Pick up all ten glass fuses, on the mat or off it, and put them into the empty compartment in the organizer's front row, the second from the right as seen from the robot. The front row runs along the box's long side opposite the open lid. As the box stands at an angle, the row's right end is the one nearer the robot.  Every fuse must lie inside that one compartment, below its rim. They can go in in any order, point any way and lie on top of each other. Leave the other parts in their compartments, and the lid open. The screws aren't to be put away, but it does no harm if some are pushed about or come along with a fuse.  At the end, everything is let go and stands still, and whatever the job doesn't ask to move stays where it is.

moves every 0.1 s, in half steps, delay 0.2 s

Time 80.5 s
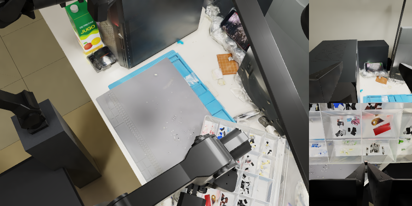C566 R527704282501600501470501404002 L479625388584519550551503414085

R504556492
R501544502
R501532502
R500514500
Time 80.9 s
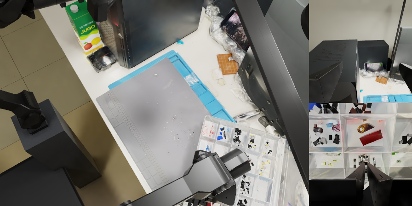C566 R527714280501600501471501404002 L479625388584519550551503414085

R500504500
hold
hold
R502498499500500500514
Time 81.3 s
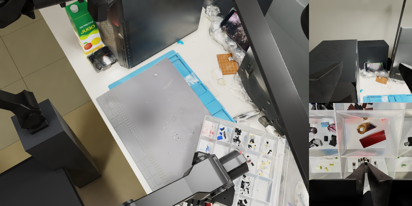C566 R527715280501600501471501404002 L479625388584519550551503414085

R500500500500500500510
R500488500500500500505
R500480500500500500495
R500452500500500500531
R497432500500500500530
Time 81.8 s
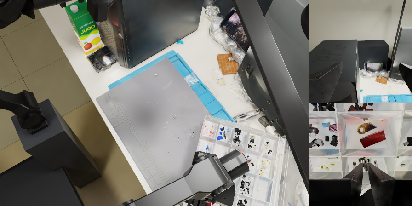C566 R528713280501600501471501404009 L479625388584519550551503414085

R484426505502500499516
R466434507
R470456510
R477472506
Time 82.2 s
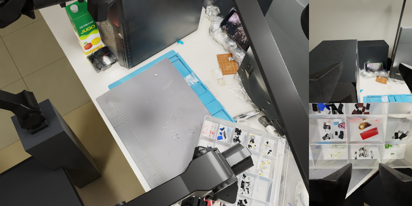C566 R524700280501600501471501404039 L479625388584519550551503414085

R490490503
R496496501
hold
hold
